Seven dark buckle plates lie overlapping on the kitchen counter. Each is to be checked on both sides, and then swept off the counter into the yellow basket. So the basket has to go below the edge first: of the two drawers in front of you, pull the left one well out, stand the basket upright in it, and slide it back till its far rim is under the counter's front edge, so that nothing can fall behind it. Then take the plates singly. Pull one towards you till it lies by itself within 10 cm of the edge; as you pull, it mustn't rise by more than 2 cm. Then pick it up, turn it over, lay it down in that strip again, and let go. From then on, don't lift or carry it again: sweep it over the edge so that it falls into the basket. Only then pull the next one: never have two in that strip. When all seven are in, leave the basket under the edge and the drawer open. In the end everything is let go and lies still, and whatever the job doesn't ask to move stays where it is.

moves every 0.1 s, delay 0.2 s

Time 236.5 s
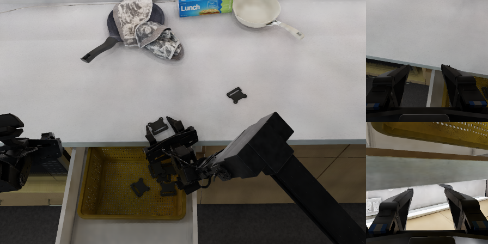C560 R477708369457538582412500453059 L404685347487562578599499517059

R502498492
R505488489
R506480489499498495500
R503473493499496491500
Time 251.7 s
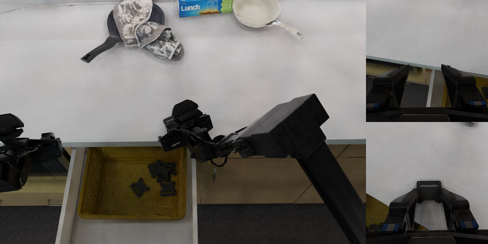C560 R486710371462556574589498546039 L404685347487562578599499517059

R480493496502501502490
R480492497503501502490
R483492497502500502490
R487494499
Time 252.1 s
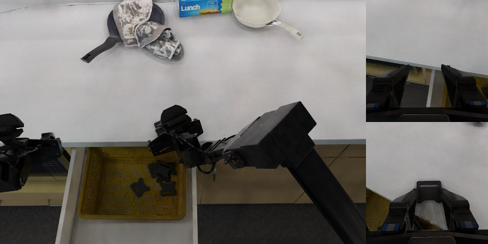C560 R480710369463555575589498545039 L404685347487562578599499517059

R490497500
R493500501502499501522
R494501500502499501522
R495503498501499501517
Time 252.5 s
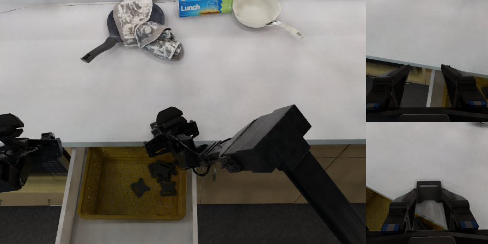C560 R478710368463555575590499544041 L404685347487562578599499517059

R495505496
R496506495
R496506495
R497506494
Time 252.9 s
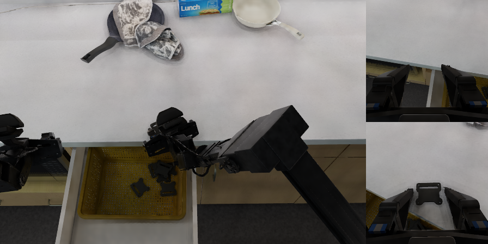C560 R477710369463552577590499544059 L404685347487562578599499517059

R497506494
R497506494
R497505494
R497505494
R497505494
R497505494
R497505494
R497505494
R497505494
R497505494
R497505494
R500499494
R504493494
R503496494
R501500496
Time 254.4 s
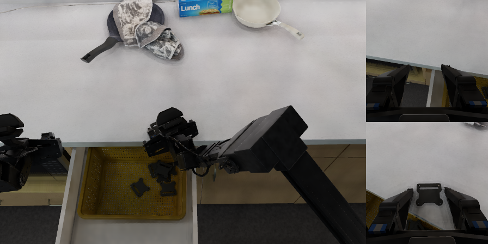C560 R477710369463552577590499544060 L404685347487562578599499517059

R499501497
R499504497
R500507496
R500507496
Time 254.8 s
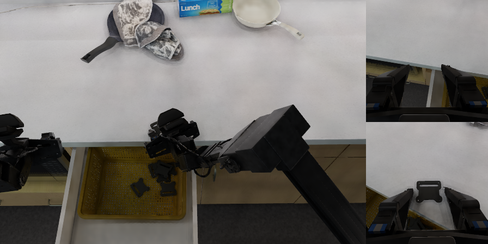C560 R478710368462553576589499545060 L404685347487562578599499517059

R500507496
R501506496
R501506497
R501506497
